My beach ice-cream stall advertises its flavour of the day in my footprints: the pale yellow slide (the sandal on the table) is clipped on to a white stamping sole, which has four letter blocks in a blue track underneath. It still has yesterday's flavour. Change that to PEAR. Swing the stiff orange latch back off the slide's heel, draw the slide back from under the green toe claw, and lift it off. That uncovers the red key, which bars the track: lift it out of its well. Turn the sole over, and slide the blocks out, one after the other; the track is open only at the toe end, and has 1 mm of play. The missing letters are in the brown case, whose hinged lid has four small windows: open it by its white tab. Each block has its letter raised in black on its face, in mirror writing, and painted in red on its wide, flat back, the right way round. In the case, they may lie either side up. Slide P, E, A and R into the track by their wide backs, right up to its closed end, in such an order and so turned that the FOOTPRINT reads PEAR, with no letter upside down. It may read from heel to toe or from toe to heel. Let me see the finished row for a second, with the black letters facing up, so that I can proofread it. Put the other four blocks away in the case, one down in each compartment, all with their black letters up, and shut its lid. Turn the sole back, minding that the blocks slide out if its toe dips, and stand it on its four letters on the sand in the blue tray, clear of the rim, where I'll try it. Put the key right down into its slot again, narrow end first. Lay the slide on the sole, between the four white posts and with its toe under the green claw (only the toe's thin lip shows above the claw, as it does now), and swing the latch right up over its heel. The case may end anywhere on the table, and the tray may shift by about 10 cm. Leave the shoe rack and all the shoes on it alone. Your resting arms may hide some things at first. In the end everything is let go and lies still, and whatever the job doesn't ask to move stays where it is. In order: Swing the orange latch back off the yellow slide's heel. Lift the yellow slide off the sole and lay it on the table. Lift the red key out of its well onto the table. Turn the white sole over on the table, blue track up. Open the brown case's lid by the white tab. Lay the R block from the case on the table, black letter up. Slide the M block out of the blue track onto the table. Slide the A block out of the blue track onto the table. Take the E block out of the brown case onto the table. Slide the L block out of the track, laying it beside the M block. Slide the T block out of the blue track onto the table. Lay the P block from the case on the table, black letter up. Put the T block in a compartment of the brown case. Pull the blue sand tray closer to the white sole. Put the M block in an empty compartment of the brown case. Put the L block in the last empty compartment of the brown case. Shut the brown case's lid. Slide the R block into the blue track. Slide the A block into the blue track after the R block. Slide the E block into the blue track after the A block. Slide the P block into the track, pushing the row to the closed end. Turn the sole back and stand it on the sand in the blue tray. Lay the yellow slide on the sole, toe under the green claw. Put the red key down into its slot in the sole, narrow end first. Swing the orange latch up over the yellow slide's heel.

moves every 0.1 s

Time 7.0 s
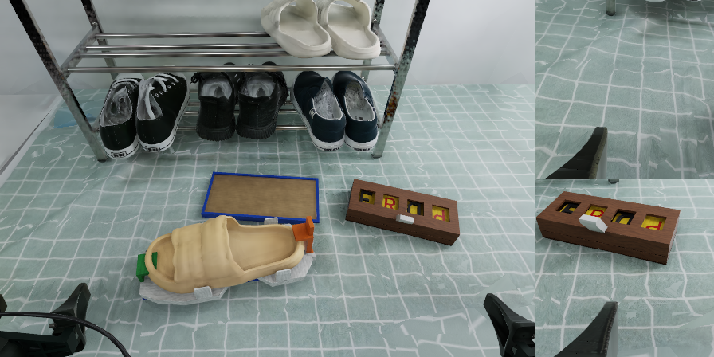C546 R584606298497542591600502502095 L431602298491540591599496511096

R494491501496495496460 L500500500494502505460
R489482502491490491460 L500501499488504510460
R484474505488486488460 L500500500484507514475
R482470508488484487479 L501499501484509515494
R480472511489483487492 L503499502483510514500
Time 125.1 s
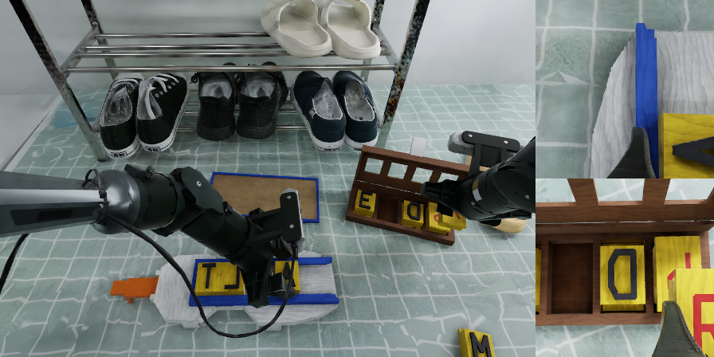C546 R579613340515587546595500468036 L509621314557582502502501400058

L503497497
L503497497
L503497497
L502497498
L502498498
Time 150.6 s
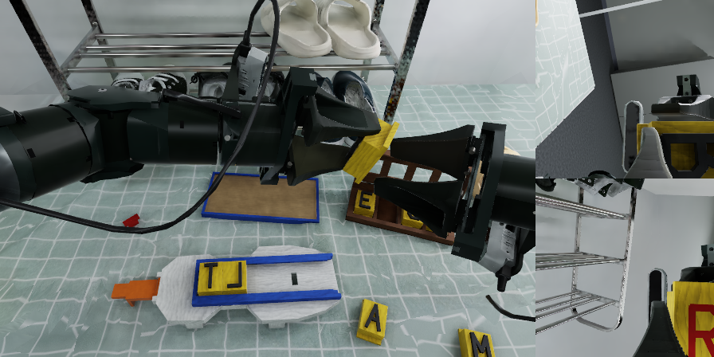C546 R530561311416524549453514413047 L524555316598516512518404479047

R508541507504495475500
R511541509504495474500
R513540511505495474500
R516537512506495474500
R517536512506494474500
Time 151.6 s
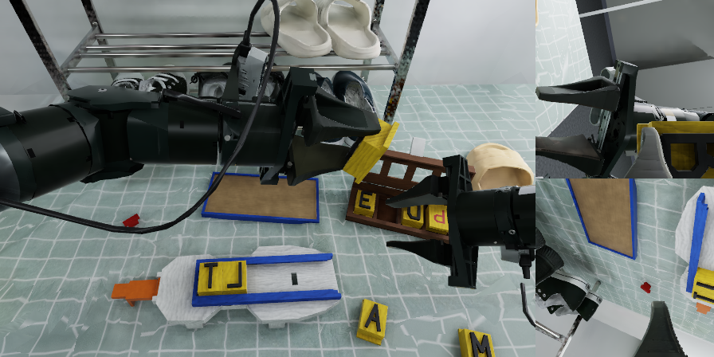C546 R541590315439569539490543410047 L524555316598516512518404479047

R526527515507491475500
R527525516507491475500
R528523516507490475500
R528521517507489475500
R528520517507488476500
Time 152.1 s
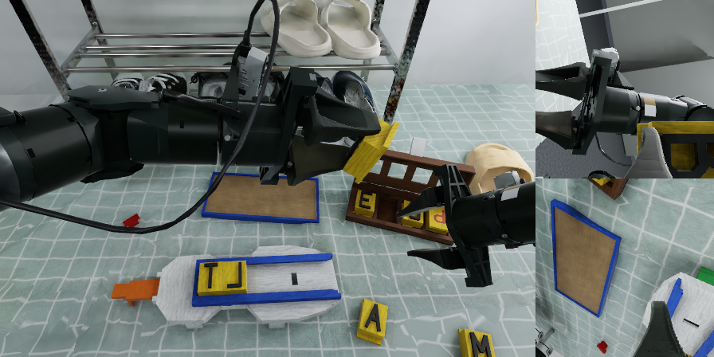C546 R550600319458583537517547413047 L524555316598516512518404479047

R527518517507488477500
R527516518507488477500
R526514518507487478500
R526512519507487478500
R525511519507486479500
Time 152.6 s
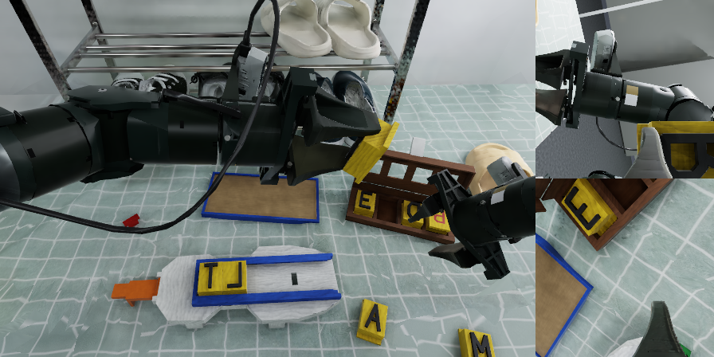C546 R560607323476590537544543422047 L524555316598516512518404479047

R525510519506486479500
R524508520506486479500
R524507520506485479500
R523506521506485479500
R522506521506484479500
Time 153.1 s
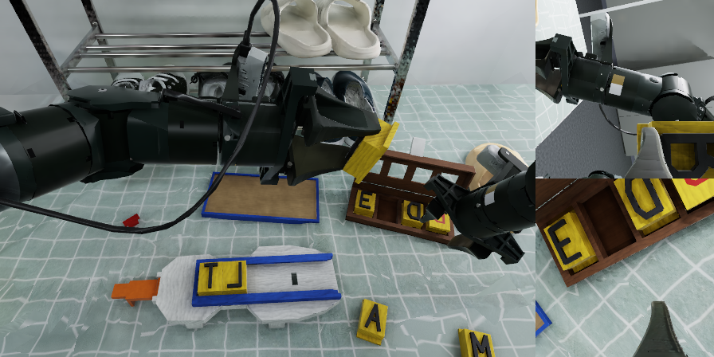C546 R568611328493592538568532434047 L524555316598516512518404479047

R520505522505484480500
R519504522505483480500
R517503522505483481500
R516502521504484482500
R512501518503487486500
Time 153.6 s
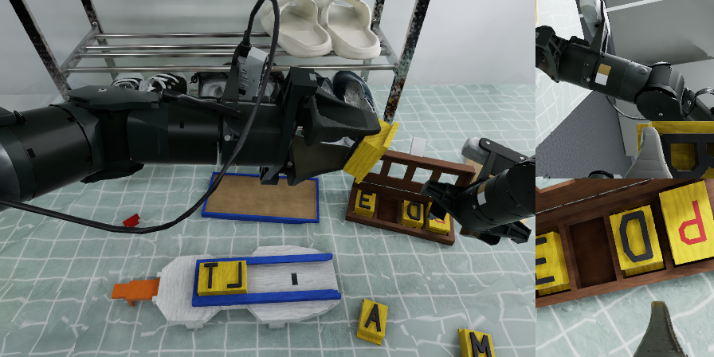C546 R575613334506591542586516452047 L524555316598516512518404479047

R510500516503489488500
R509500514503490489500
R509500514503491490500
R508500514503491490500
R505499512502492492500
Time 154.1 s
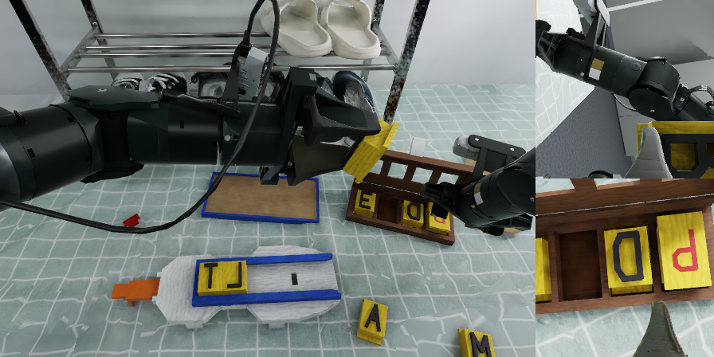C546 R577613337512589544592506462047 L524555316598516512518404479047

R505499512502493493500
R504499512502492493500
R503499510502494494500
R503499508502496496500
R502499507501497498500
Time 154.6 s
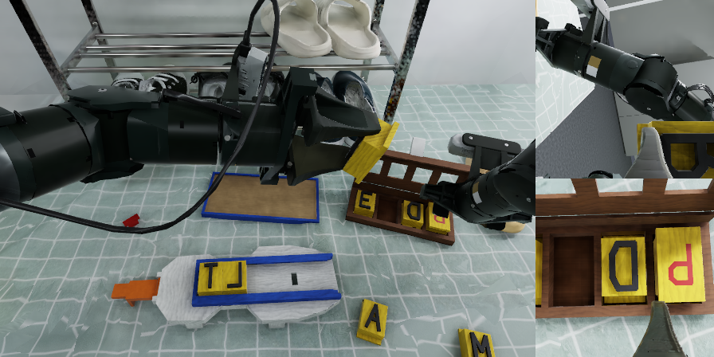C546 R578613339515588546594501467047 L524555316598516512518404479047

R501499506501498498500
R501499506
R501500505
R501500504
R501499503
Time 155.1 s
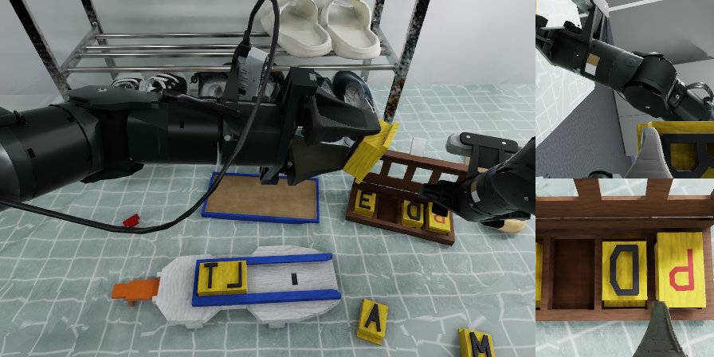C546 R579614340515587546595500469047 L524555316598516512518404479047

R501499502
hold
hold
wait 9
L490500498500501501490
L481500496501502501490
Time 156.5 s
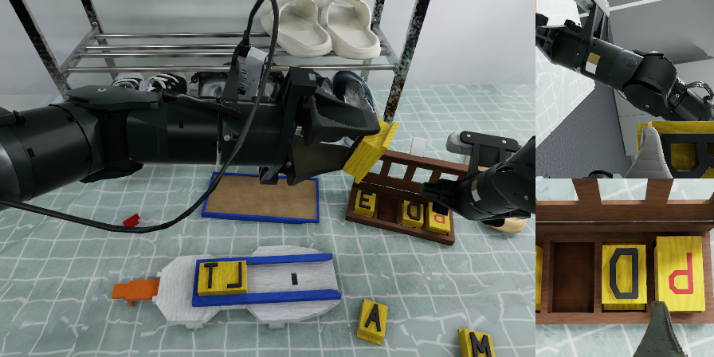C546 R579613340516587547595500469047 L524555316598516512518404479047

L488510492507507503490
L500520487512512505490
L510528484516515506490
L514534485516517507490
L515535484516517507490
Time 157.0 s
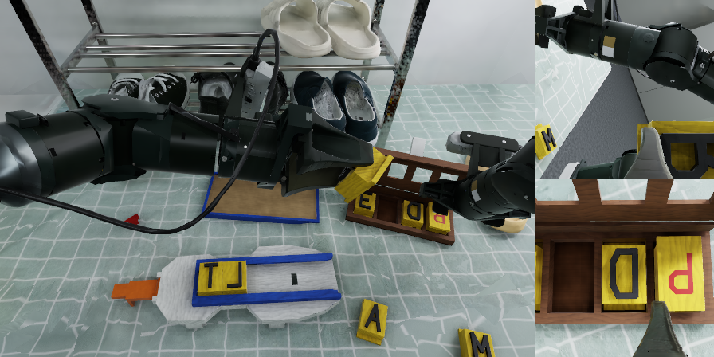C546 R579613340516587547595500469047 L525563313598521501519410460047

L515534484516518507490
L516530485517518506490
L516529485518518506490
L515530486518517506490
L515530486518517507490
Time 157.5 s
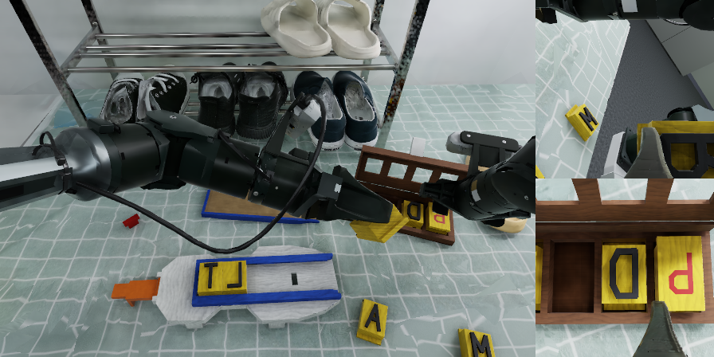C546 R579613340516587547595500469047 L531576308594531485515424436047

L515530486517517507490
L515531487517517507490
L515532488518517506490
L514532489518516506490
L514532489518516507490
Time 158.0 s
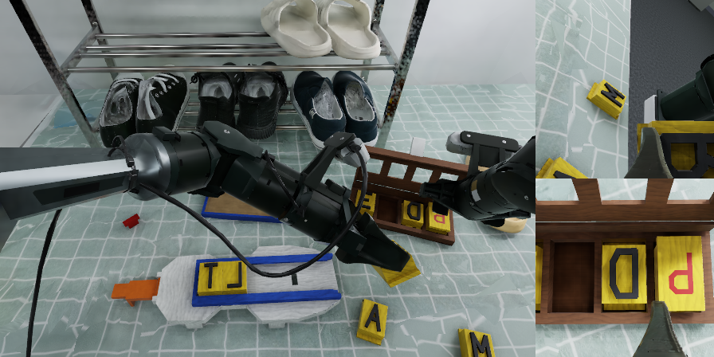C546 R579613340516587547595500469047 L537587303587542473504441420047

L514532490518516507490
L514532490518516507490
L514532490518516507490
L514532491518515507490
L514532491518515507490
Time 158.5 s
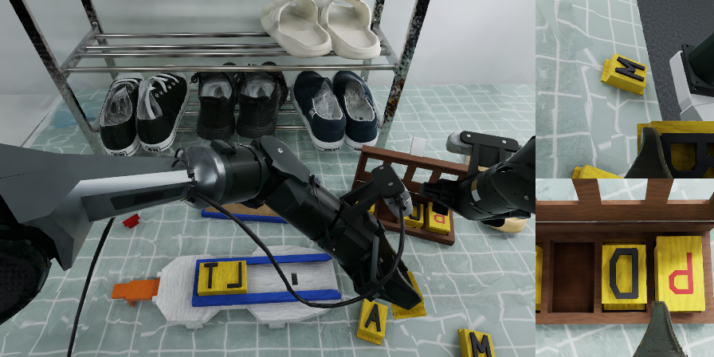C546 R579613340516587547595500469047 L545600299575558467487464408047

L514532492518515507490
L514532492518515507490
L514531492518515507490
L514531492518515507490
L514531492518516507490
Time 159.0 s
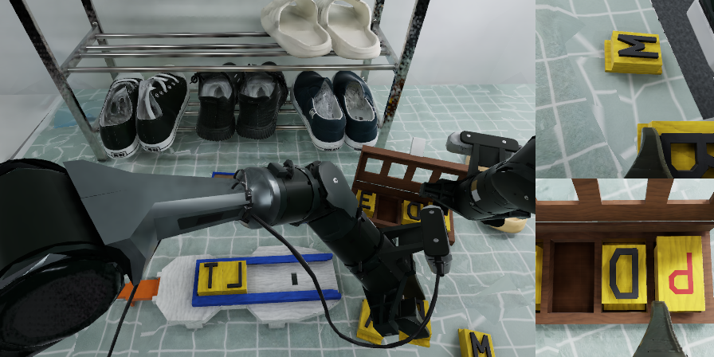C546 R579613340516587547595500469047 L551613294562571467468485406047

L513530493517515507490
L508521496512510505490
L506519498510508504490
L506517500509507503490
L506517500509506503490
